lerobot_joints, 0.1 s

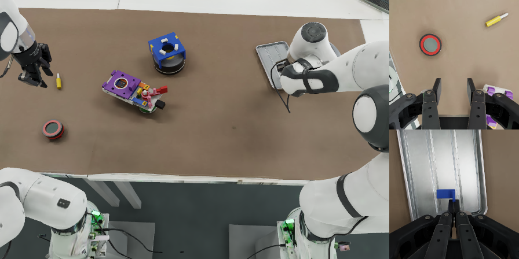R joints -10 4 14 -138 -25 158 17, 565 -367 68, 31 -12 -94, 15 -97 18, 4. L joints -20 -37 22 -140 13 106 -81, 367 476 245, 0 0 -100, 98 -18 0, 42. Camera -181 9 1031, 44 0 -90, 3 -100 2
{"right_j1.pos": -10.2, "right_j2.pos": 3.7, "right_j3.pos": 13.6, "right_j4.pos": -137.7, "right_j5.pos": -25.4, "right_j6.pos": 157.7, "right_j7.pos": 16.6, "right_grip.pos": 5, "left_j1.pos": -19.5, "left_j2.pos": -36.7, "left_j3.pos": 21.8, "left_j4.pos": -140.3, "left_j5.pos": 13.1, "left_j6.pos": 105.7, "left_j7.pos": -81.1, "left_grip.pos": 48}

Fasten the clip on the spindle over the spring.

{"right_j1.pos": -10.0, "right_j2.pos": 2.1, "right_j3.pos": 16.8, "right_j4.pos": -138.9, "right_j5.pos": -9.7, "right_j6.pos": 158.4, "right_j7.pos": 6.4, "right_grip.pos": 0, "left_j1.pos": -23.2, "left_j2.pos": -32.6, "left_j3.pos": 23.5, "left_j4.pos": -137.5, "left_j5.pos": 10.6, "left_j6.pos": 104.6, "left_j7.pos": -78.0, "left_grip.pos": 47}
